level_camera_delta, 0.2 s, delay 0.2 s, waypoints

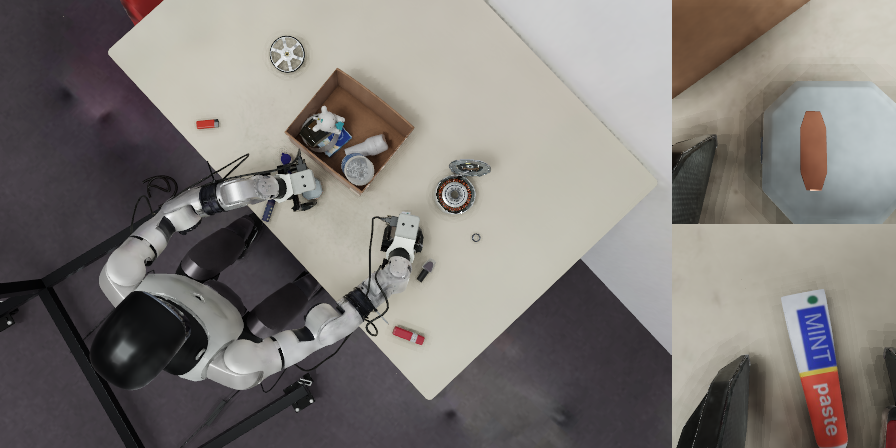R 165 1173 46, 21 71 67, 97 -9 -22, 61. L -66 1172 145, 62 77 12, 20 -1 -98, 80. Camera 1186, 0 100 5, 100 0 0

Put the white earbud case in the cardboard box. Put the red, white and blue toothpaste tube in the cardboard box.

R503503495498501500495 L502502496500501500496
